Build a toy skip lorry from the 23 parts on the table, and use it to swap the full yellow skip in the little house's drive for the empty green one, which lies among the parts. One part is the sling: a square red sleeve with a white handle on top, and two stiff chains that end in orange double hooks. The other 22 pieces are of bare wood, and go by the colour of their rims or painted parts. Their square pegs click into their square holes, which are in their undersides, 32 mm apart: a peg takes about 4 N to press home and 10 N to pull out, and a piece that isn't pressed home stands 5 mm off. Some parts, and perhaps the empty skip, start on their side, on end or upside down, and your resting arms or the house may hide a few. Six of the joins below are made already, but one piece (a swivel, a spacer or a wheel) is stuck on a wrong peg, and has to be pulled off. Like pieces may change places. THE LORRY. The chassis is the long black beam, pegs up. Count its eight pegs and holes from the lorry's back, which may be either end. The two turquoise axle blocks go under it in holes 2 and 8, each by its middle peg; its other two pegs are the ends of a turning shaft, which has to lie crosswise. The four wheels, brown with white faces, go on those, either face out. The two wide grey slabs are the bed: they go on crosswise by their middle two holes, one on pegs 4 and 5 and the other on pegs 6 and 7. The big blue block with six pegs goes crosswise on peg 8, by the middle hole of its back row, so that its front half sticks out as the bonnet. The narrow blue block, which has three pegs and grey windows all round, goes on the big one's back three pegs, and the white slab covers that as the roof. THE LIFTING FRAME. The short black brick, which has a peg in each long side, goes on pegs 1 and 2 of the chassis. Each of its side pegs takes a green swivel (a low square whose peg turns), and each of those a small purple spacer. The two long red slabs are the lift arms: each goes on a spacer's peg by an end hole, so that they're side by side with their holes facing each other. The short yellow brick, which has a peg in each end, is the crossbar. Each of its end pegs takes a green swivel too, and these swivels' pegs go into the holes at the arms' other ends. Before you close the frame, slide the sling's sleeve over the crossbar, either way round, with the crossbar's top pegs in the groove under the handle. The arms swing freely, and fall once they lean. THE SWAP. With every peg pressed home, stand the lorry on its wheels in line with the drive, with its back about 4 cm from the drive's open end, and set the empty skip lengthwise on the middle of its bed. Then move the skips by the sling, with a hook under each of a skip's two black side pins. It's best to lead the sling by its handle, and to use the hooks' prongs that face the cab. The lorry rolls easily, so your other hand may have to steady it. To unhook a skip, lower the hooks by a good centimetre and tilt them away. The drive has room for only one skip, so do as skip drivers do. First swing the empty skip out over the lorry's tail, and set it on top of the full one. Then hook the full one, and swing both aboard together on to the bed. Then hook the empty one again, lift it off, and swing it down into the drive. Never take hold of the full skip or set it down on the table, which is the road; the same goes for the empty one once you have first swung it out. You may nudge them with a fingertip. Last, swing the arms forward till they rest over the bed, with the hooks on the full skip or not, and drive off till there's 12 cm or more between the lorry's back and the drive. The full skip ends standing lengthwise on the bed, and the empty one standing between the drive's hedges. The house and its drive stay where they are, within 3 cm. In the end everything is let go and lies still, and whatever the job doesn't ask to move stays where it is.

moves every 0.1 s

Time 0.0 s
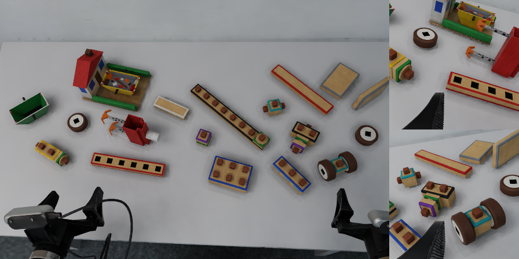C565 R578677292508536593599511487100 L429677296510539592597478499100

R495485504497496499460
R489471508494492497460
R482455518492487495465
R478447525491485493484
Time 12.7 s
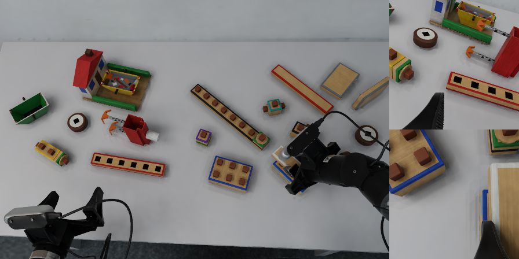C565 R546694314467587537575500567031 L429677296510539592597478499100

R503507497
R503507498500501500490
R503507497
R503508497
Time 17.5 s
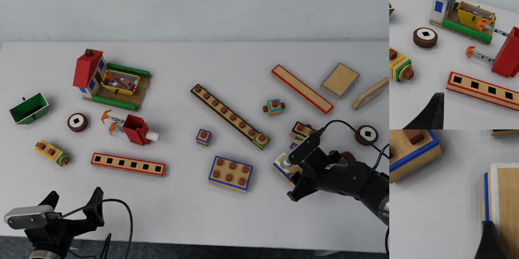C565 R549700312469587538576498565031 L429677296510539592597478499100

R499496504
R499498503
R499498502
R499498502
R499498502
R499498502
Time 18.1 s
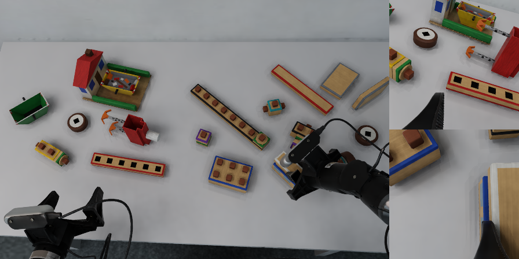C565 R548699312469587538576498565031 L429677296510539592597478499100

hold
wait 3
R501501498
R502502497
R502503497
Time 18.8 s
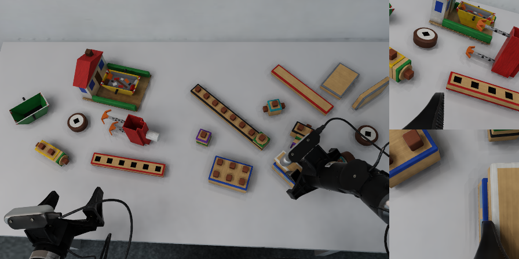C565 R548699313469587538576498566031 L429677296510539592597478499100

R502504497
R502505497
R502506497
R502505497
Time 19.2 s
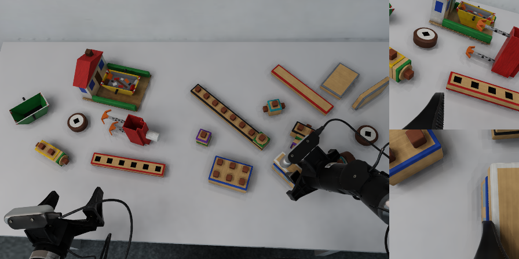C565 R548699312468587537575499566031 L429677296510539592597478499100

R502504498
R503503498
R503503498
R503503498
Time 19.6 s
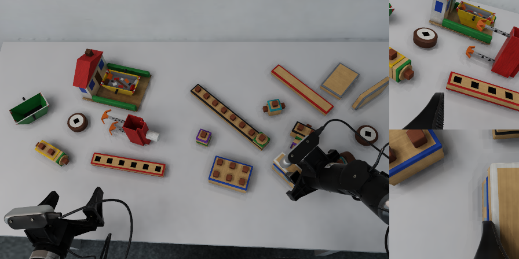C565 R548699312468587537575499566031 L429677296510539592597478499100

R503503499
R503503498
R502503498
R503502498
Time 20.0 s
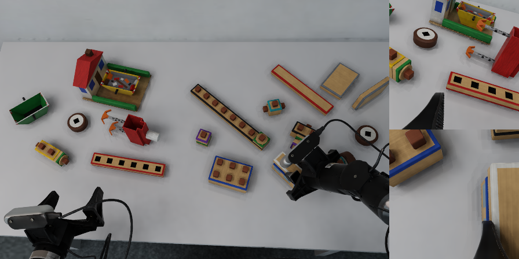C565 R548699312468587538575499566031 L429677296510539592597478499100

R504500499
R503500499
R502500498
R502500498
R501500498
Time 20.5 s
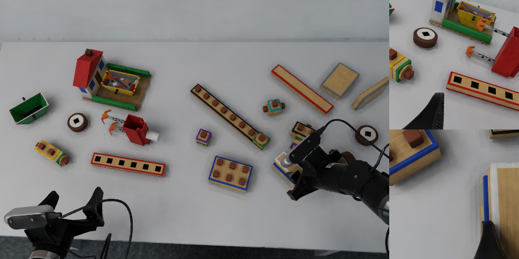C565 R548699312468587538576499565031 L429677296510539592597478499100

R501500498
R501500498
hold
hold
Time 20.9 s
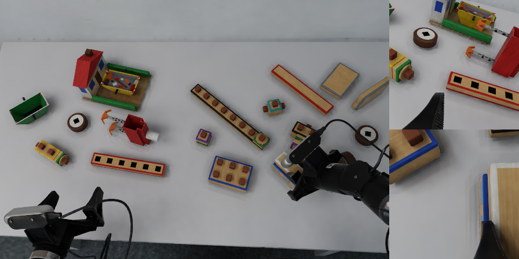C565 R549699312469587538576499566031 L429677296510539592597478499100

hold
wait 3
R499500498
hold
hold
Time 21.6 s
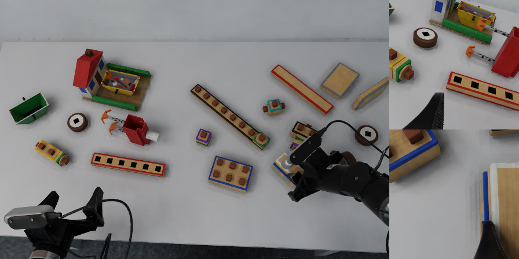C565 R549699311469587538576499565031 L429677296510539592597478499100

hold
hold
R498499501
R498499502
R498499502
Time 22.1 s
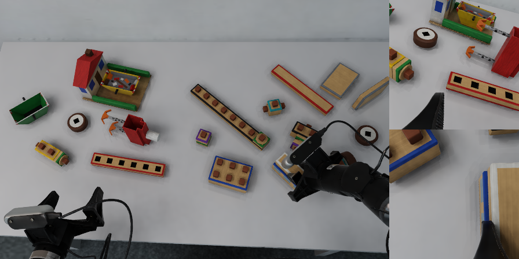C565 R549699311469587538576499565031 L429677296510539592597478499100

R499499502
R498499502
R498499502
R499499502
R499499502
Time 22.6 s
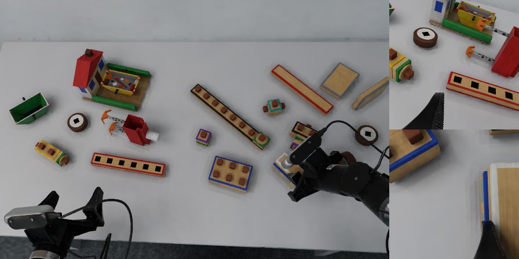C565 R549699311469587538576499565031 L429677296510539592597478499100

R499499502
R499499502
R499499502
R499499502
R499499502
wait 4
R500501499
R500503498
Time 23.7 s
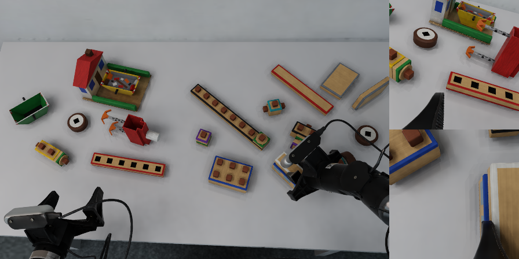C565 R549699312469587538576499565031 L429677296510539592597478499100

R500503498
R500503498
R501503498
R502503498
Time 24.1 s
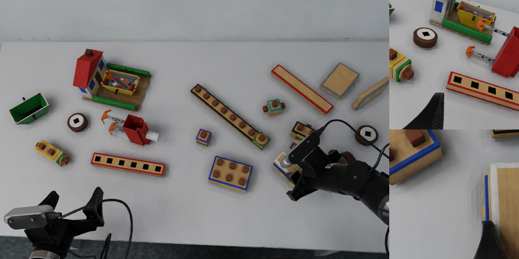C565 R548699312468587538575499566031 L429677296510539592597478499100

R502502498
R502502498
R502502498
R502502498
R502502498
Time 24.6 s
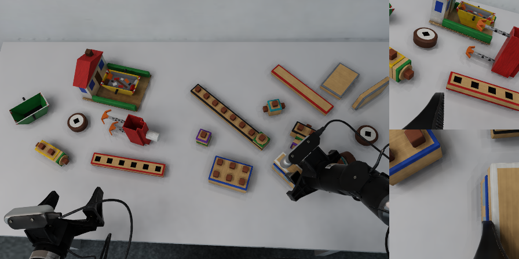C565 R548699312468587538576499565031 L429677296510539592597478499100

R502501499
R502500499
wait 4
R501496500
R500493501501500500490
R500493502
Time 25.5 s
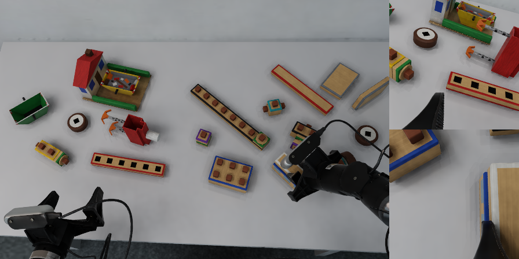C565 R549699312469587538575498566031 L429677296510539592597478499100

R499493503
R499494502
R500494502501501501490
R500494502
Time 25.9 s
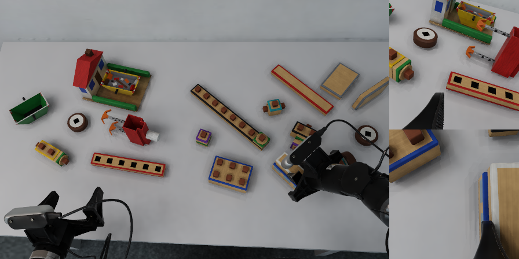C565 R549699311469587538576498565031 L429677296510539592597478499100

R499496502
R499497503
R499497503
R499497502
R499497502
R499497503
R499497503
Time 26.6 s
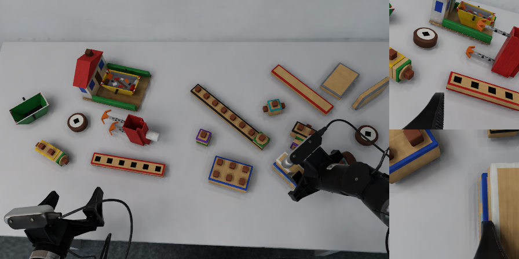C565 R549698312469587539576498565031 L429677296510539592597478499100

R500498502
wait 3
R499502499
R497505498499499500490
R497505498
R498506497
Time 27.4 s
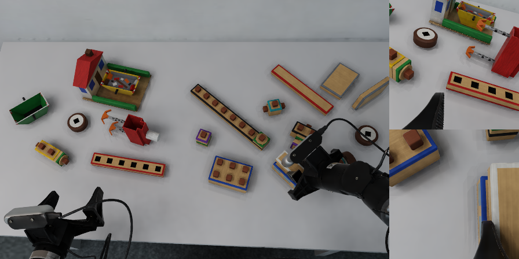C565 R549698312469587539576498565031 L429677296510539592597478499100

R499507497
R499508497
R500509497
R500509497
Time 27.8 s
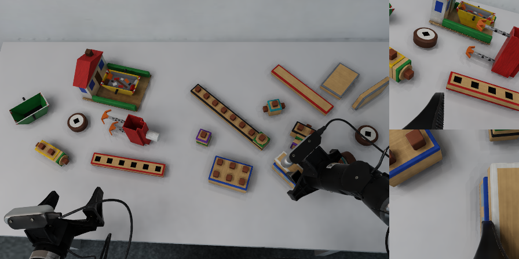C565 R548698312468587538576499566031 L429677296510539592597478499100

R501508498
R501507498
R501506498
R501506498
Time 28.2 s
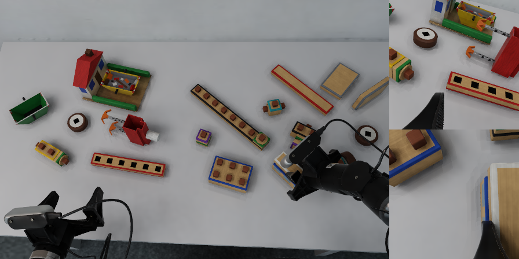C565 R548699312468587538576499566031 L429677296510539592597478499100

R501506498
R501505498
R500503499
hold
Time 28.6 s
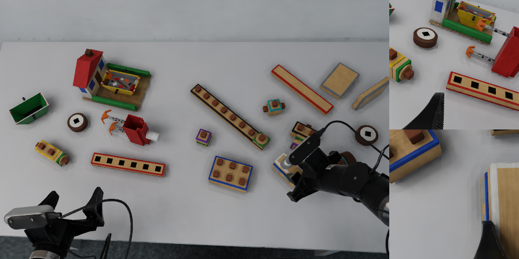C565 R549700311469587538576499565031 L429677296510539592597478499100

hold
hold
hold
R500505496498500499490
R501509493496500499490
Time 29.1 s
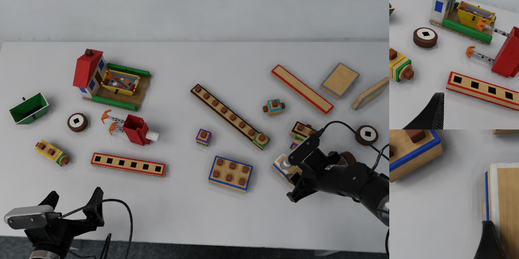C565 R548701311469587537576499566031 L429677296510539592597478499100

R501513490495499499490
R501515488494499499490
R502519485493499499490
R502521482491498499490
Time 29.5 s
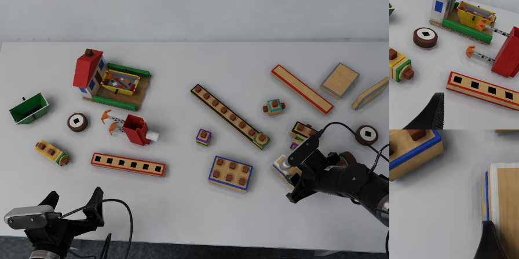C565 R548701311469587538575499566031 L429677296510539592597478499100

R503524479490498498490
R503527476488498498490
R503528475488498498490
R500500500500500500490
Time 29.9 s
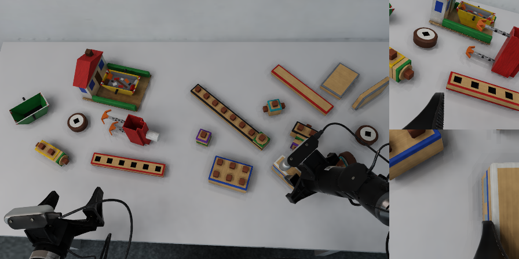C565 R548702311469588537576499566031 L429677296510539592597478499100

R500500500500500500490
R499504497497500500490
R500503499
R500502498
R500501499
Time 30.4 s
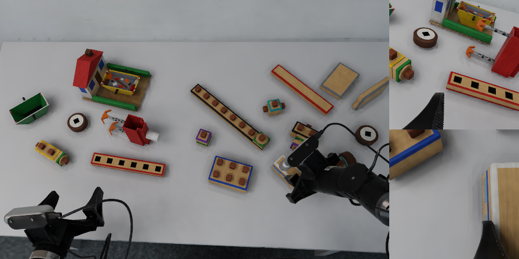C565 R548702311469588537576499565031 L429677296510539592597478499100

R500501499
R500500499
R500499500
R500499500499500500490
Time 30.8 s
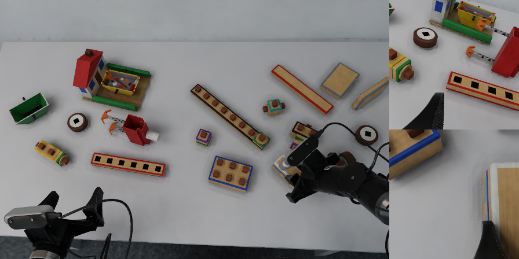C565 R548702311469588536576499565031 L429677296510539592597478499100

hold
hold
hold
hold
R499494499498500500490
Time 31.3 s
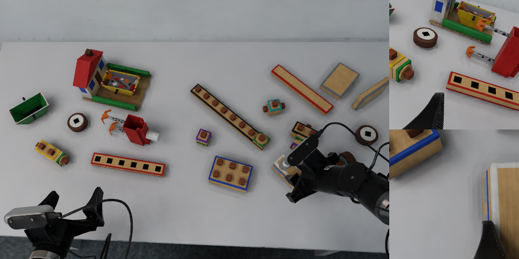C565 R549702311470588536576500565031 L429677296510539592597478499100

R499489499497499500490
R492475503501497501490
R486462507505494503490
R471458510507488504490
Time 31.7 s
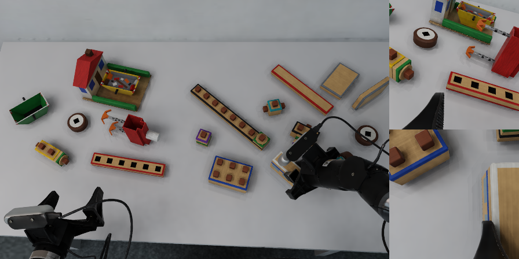C565 R546695312467588534573500569031 L429677296510539592597478499100

R458460508506483504490
R453468503505482503490
R455475500503482502490
R463483499501486501490
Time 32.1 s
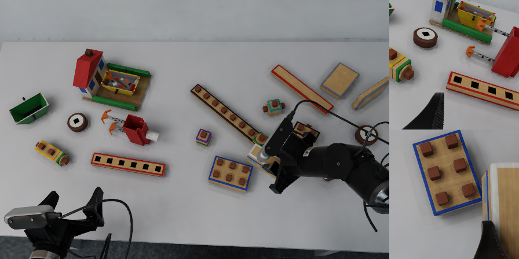C565 R532686314458585531557499582031 L429677296510539592597478499100

R464485496500486500490
R462485494501485500490
R464486493501486500490
R468495492499488499490
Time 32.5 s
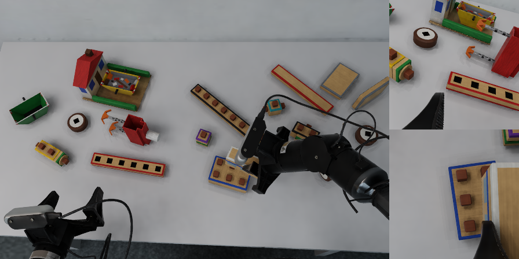C565 R520683312454586523543499590031 L429677296510539592597478499100

R473503492498490498490
R478507492497491498490
R482506494498493498490
R485503496499495499490
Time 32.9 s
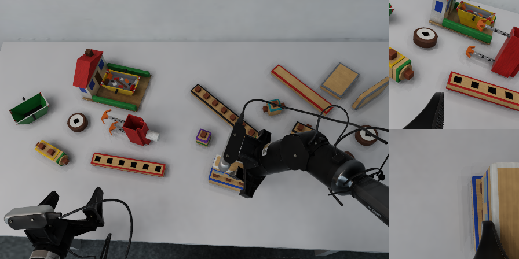C565 R513686310455588515534501594031 L429677296510539592597478499100

R490504498500497500490
R494504499
R496504501
R496505501501499501490
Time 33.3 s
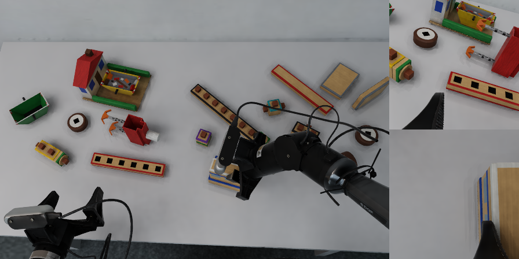C565 R512688309456589513533502595031 L429677296510539592597478499100

R496507501
R497507501
R497504501
R497500501
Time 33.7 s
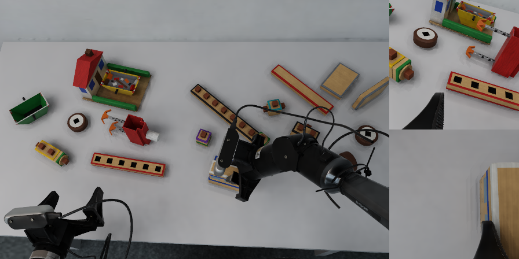C565 R512691309456589512532503595031 L429677296510539592597478499100

R497498502
R497498502
R497498502
R497498502
R498498501
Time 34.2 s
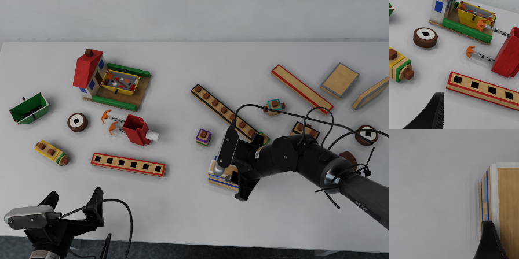C565 R511690309456589513532502595031 L429677296510539592597478499100

hold
hold
hold
hold
R500500500501500501490
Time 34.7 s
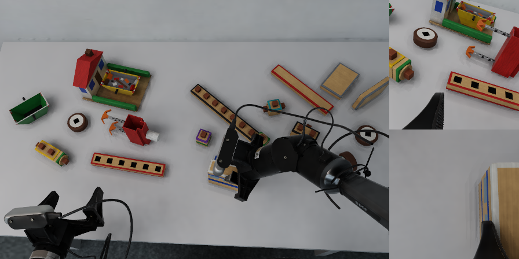C565 R511691309455588513532502595031 L429677296510539592597478499100

R500501500503500501490
R500502501503500501490
R500501501
R500501501
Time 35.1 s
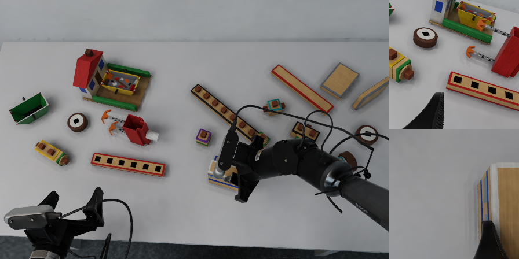C565 R511692309455588516532500595031 L429677296510539592597478499100

R500502500
hold
hold
hold
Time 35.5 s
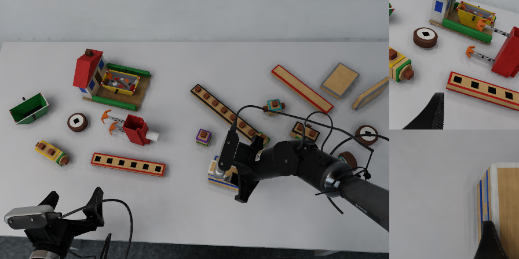C565 R511692309454588516532499595031 L429677296510539592597478499100

hold
R501502500
R501504500
R501503500
R501503500
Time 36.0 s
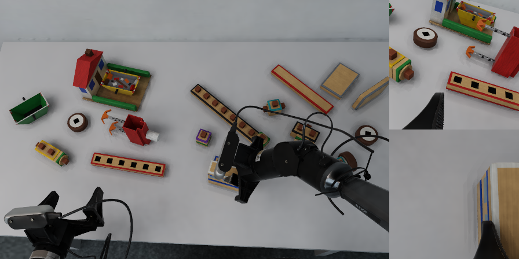C565 R511692309454587516532499595031 L429677296510539592597478499100

R502502500
R502502500
R501502500
R501502500
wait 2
R502507497498500499490
R504512494496499497490
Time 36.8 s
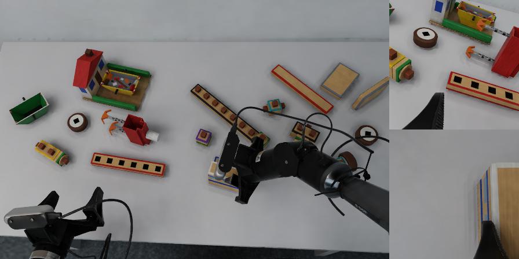C565 R511693309454588516532499595031 L429677296510539592597478499100

R505516492495499496490
R506519490494498495490
R508524487493498494490
R510528485492498493490
R512533483490497492490
R513537480489497491490
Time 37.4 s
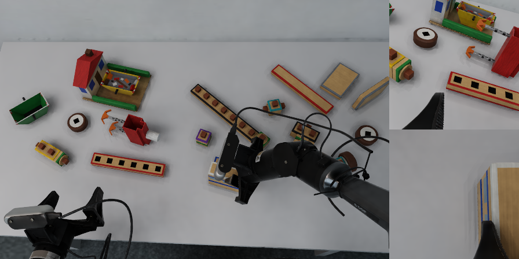C565 R511693309454588515531500595031 L429677296510539592597478499100

R514538478489497491490
R516541477488497490490
R515537478489497490490
R517541475487497489490
R518544473486497489490
R518546473486497488490
R518546473486496488490
R518546473486497488490
R518546473486497488490
R517544475487497489490
R516542477488498490490
R516542477488498490490
R516543476487498490490
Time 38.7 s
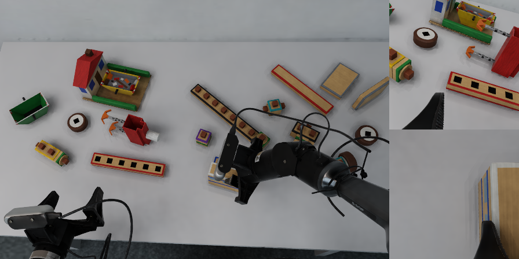C565 R511694309455588515531500595031 L429677296510539592597478499100

R518545474486497489490
R519547472486497488490
R519547472486497488490
R519547472486497488490
R519547472486497488490
R519547472486497488490
R519547472486497488490
R519547472486497488490
R519547472486497488490
R519547472486497488490
R519547472486497488490
R515534479489498491490
R511522486493499494490
R507511492496500497490
R503500498499501499490
R502498500500501500490
R501495501501501500490
R501496501
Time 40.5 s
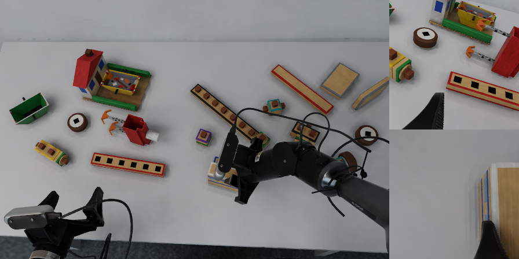C565 R511694309454588515531500595031 L429677296510539592597478499100

R501496501
R501496501
R500496501
R500496501
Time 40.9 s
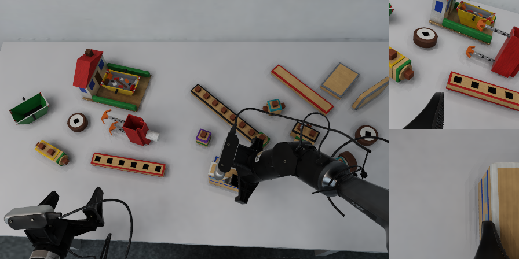C565 R511694309455588515532500595031 L429677296510539592597478499100

R500496501
R500497501
R499497500
R499497500
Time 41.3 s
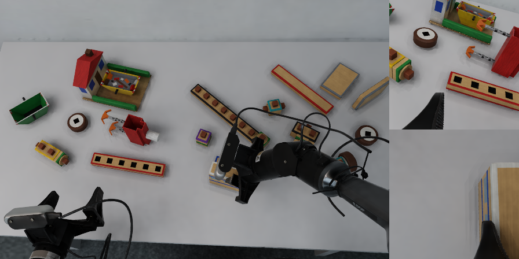C565 R511694309455588515532500595031 L429677296510539592597478499100

R499498500
R499498500
R499498500
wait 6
R500500500500500500528
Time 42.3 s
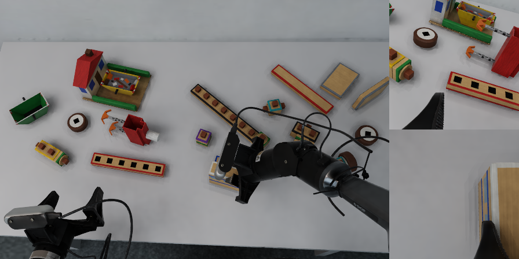C565 R511694309455588516532499595033 L429677296510539592597478499100

R500500500500500500528
R500500500500500500522
R501503498
R501503498
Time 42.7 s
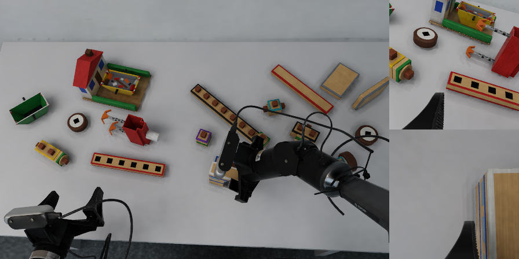C565 R511693309454587517532499595057 L429677296510539592597478499100

R501503498
R501503498
R504497498
R507491497
R512483498
R515477499499501499500
R519478515499507497500
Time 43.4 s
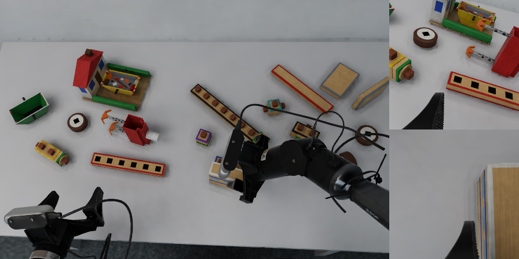C565 R514687308455588516532500595057 L429677296510539592597478499100

R521482529499513496500
R519488530499513496500
R521496533499515494500
R523505534497516493500
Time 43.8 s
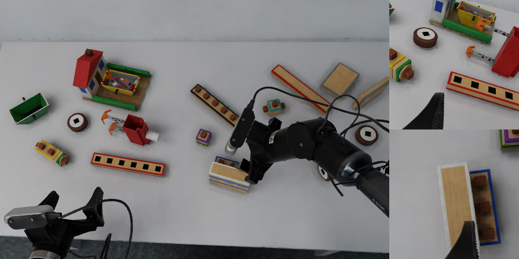C565 R519683318461590521545499589057 L429677296510539592597478499100

R520507528497514494500
R521513525496513493500
R521517523495512493500
R521519522494512493500
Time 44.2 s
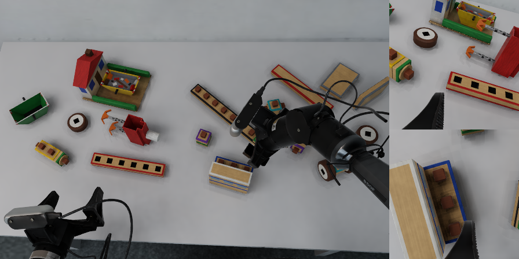C565 R525687325471593522557499582057 L429677296510539592597478499100

R515514515496508495500
R513512512497507496493
R513511511498506496493
R513512512498507496500
